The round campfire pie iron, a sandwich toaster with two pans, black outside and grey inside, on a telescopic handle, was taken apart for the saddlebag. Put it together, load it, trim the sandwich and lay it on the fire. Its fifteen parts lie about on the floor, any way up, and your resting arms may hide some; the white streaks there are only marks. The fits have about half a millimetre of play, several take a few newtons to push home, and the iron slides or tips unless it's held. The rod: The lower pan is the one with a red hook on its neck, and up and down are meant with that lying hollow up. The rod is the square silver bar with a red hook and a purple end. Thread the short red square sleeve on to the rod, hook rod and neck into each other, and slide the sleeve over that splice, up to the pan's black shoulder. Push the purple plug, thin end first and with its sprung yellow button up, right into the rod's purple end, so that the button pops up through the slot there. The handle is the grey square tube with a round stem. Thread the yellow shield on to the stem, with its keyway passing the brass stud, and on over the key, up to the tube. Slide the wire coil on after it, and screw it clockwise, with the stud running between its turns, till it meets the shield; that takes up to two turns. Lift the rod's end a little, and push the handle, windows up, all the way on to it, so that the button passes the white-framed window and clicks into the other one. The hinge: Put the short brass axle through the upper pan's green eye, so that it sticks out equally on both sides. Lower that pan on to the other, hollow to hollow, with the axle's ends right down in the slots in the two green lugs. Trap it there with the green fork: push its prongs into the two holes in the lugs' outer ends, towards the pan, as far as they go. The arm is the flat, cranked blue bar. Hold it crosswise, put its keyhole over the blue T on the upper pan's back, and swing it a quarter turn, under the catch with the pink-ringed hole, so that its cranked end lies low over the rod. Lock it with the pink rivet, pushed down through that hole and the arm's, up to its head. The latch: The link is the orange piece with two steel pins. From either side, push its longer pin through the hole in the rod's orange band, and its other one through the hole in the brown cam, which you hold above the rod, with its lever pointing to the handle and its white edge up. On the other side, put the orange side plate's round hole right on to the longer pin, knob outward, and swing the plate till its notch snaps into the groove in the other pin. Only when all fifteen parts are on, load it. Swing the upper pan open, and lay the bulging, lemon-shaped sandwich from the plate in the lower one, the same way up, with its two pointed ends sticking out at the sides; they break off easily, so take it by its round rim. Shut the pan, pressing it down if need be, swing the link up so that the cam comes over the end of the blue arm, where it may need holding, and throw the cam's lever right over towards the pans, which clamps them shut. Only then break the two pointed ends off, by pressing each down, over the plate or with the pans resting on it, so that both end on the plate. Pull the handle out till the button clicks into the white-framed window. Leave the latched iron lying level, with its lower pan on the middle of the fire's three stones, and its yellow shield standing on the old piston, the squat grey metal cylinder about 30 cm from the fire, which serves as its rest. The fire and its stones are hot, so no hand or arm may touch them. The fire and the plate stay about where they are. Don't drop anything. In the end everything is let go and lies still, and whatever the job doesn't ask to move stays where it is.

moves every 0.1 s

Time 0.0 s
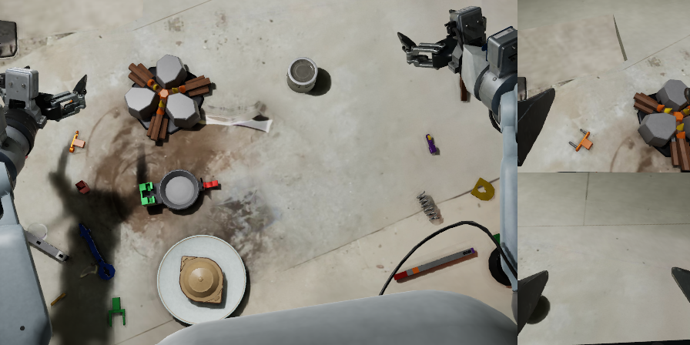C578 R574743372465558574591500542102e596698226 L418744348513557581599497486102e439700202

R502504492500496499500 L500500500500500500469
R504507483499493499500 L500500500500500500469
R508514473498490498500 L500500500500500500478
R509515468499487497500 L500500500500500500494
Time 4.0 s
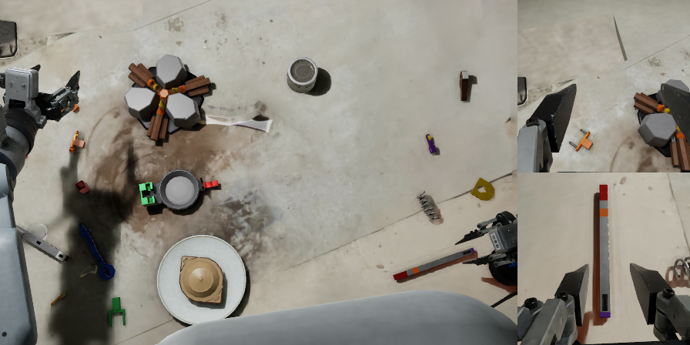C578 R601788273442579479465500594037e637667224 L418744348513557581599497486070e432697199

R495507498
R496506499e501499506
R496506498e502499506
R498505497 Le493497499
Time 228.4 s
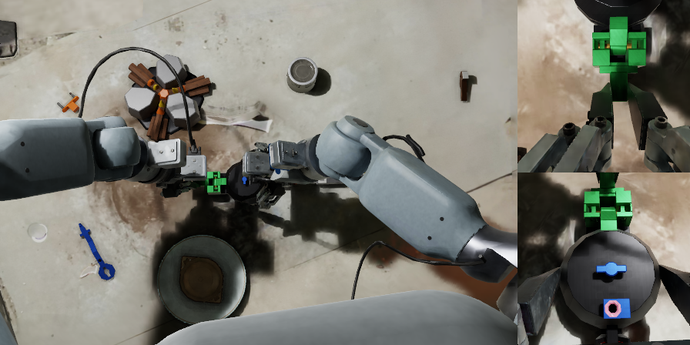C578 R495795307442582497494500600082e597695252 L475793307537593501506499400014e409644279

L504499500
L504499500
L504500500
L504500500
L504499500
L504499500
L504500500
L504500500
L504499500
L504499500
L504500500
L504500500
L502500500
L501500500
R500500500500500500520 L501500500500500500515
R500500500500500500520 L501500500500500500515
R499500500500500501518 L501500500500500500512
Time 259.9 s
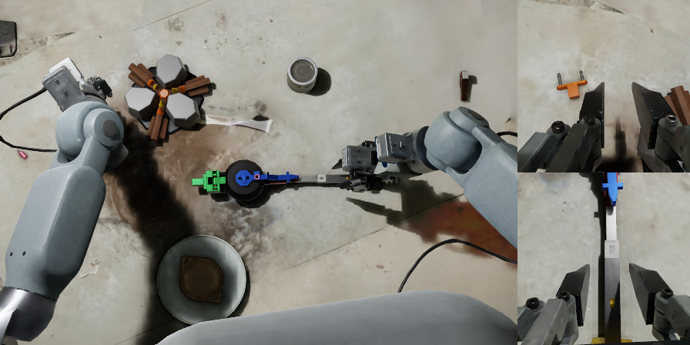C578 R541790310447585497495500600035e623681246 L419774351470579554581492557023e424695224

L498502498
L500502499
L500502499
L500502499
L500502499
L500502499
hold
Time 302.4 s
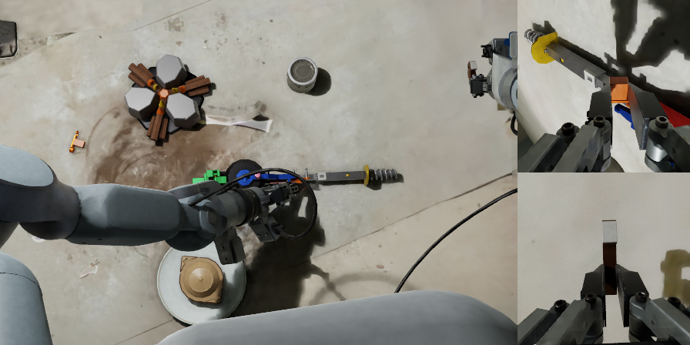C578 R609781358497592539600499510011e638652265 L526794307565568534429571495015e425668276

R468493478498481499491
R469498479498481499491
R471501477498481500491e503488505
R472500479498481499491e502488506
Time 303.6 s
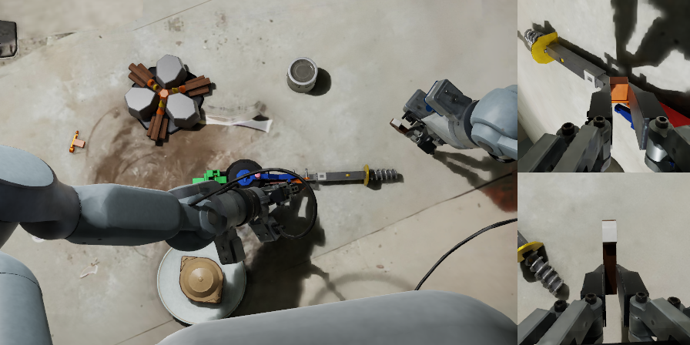C578 R576781331477595520558497581011e639646269 L526794307565568534429571495015e425668276

R472500479498481499491e494496515
R471500479498481499491
R471500479499481500491
R471500478498481499491
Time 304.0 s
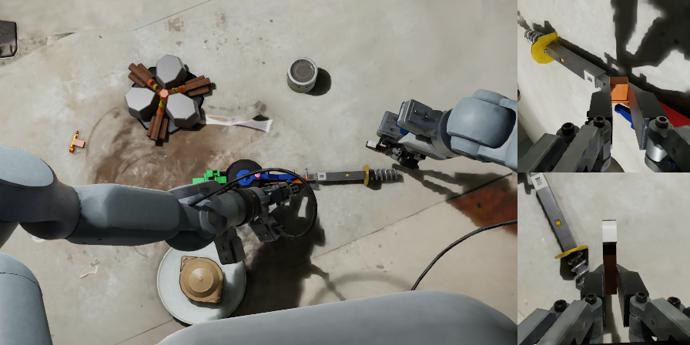C578 R564782320475596510530498595011e636646275 L526794307565568534429571495015e425668276

R472500478498481499491
R471499480499481499491
R473501480498482499491
R475501481498485499491e486500520
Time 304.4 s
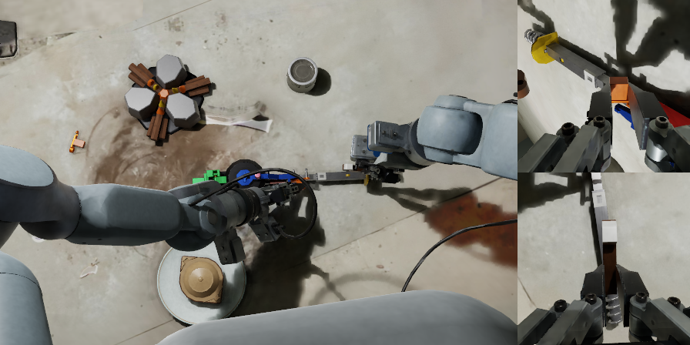C578 R553782312475597501503500600011e631647281 L526794307565568534429571495015e425668276

R484501488499490500491e490497515
R488505493500494500491
R490509496500496499491
R491509496
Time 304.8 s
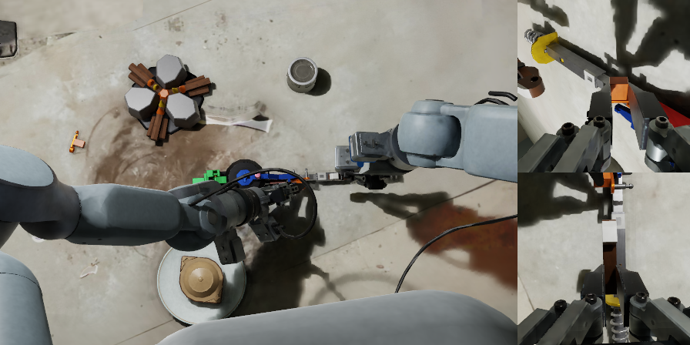C578 R547784309475597498494500600011e627648286 L526794307565568534429571495015e425668276

R497506497
R499506498
R497507499
R497507499e493501507
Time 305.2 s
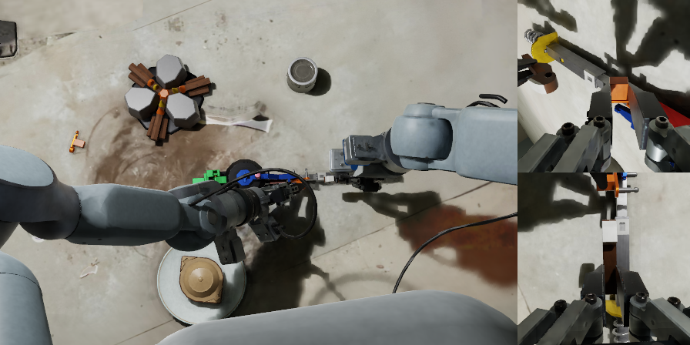C578 R546787308475597498494501600011e625650287 L526794307565568534429571495015e425668276

R497507500e493500508
R498506501
R497506501
R498504500
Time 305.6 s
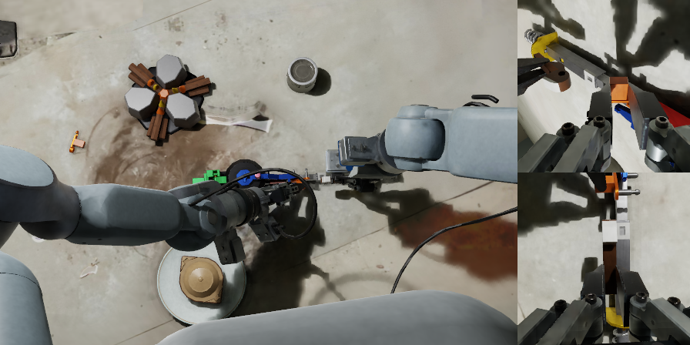C578 R544789308476597498494501600011e622651289 L526794307565568534429571495015e425668276

R499502499
hold
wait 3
R500500510
R499501520
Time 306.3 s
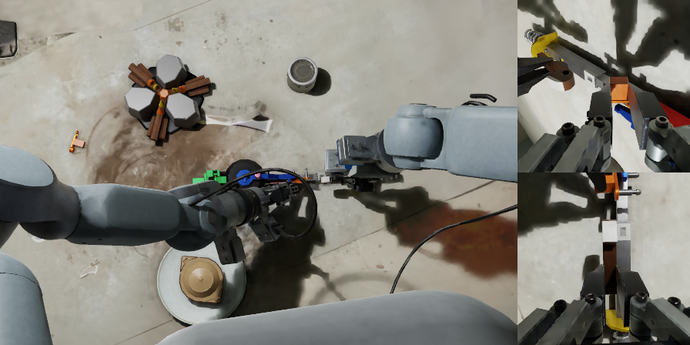C578 R544790309476597497494502600011e621651290 L526794307565568534429571495015e425668276

R496501531
R493502531500500501490
R495501523
R493502514
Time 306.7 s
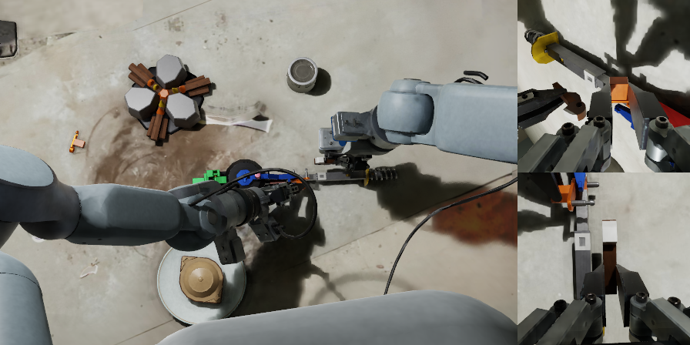C578 R541791319475597497494502600011e616653293 L526794307565568534429571495015e425668276

R488503507
R486503504
R492503503
R494502503e493499507
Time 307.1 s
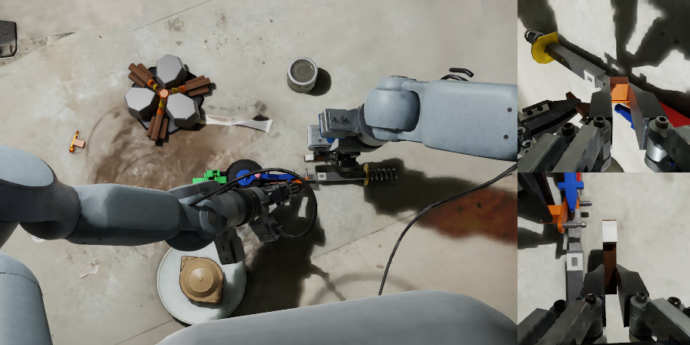C578 R536792320474597497494502600011e613654295 L526794307565568534429571495015e425668276

R495501500e494498506
R496501498
R498501497
R499500495
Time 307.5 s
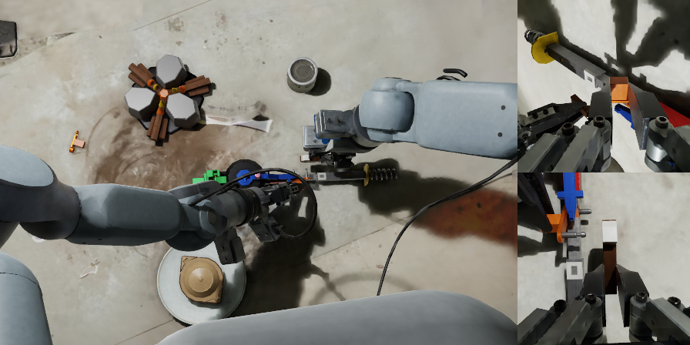C578 R534792319474597497494501600011e611654296 L526794307565568534429571495015e425668276

R501500493
R501500493
R501500496
R501500498
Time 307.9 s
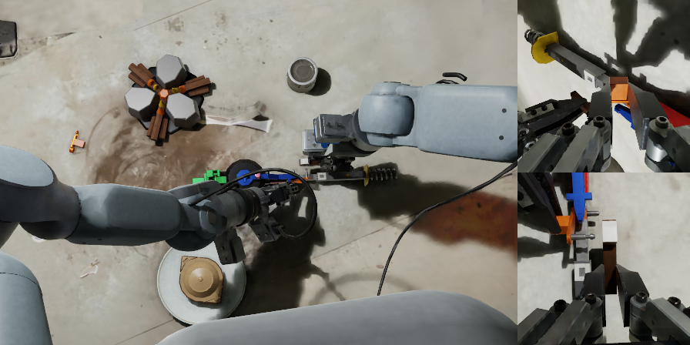C578 R534792318474597497494501600011e612654296 L526794307565568534429571495015e425668276

R502500499
R502500499
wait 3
R501500498
R501500496
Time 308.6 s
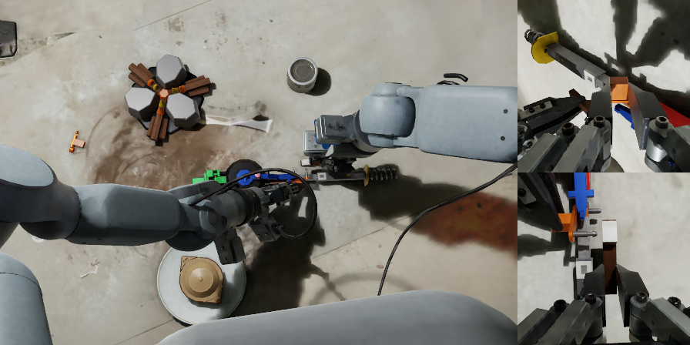C578 R535792317475597497494501600011e612654296 L526794307565568534429571495015e425668276

R500501495
R500501494
R500500495
R500500495
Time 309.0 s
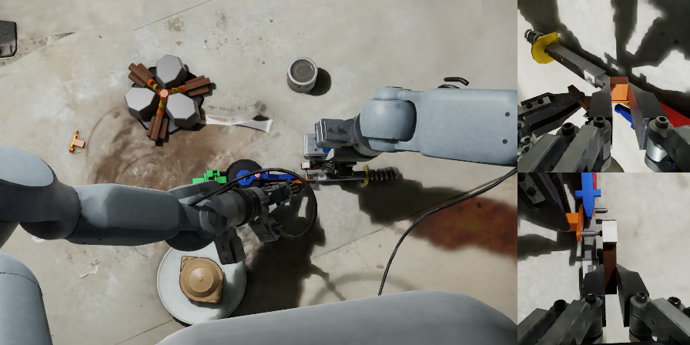C578 R535792316475597497494501600011e613654295 L526794307565568534429571495015e425668276

R500500494
R500500494e499496503
R500501496e498496504
hold
